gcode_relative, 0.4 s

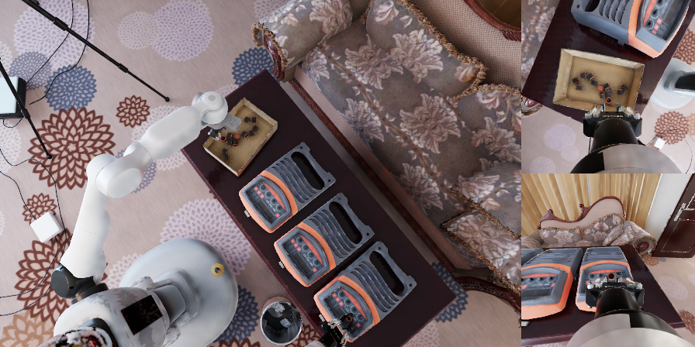R 626 -385 112, 80 0 -60, -1 -100 -1, 21. L 610 414 79, 0 0 -100, -87 -49 0, 32. Camera 500 -24 1447, 11 16 -98, 84 -55 0

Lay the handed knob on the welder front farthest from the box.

T1 G91 G1 X1.8 Y-0.5 Z-11.6 A0.0 B0.0 C0.0 S5.5
T2 G91 G1 X0.2 Y-0.4 Z0.1 A0.0 B0.0 C0.0 S33.4
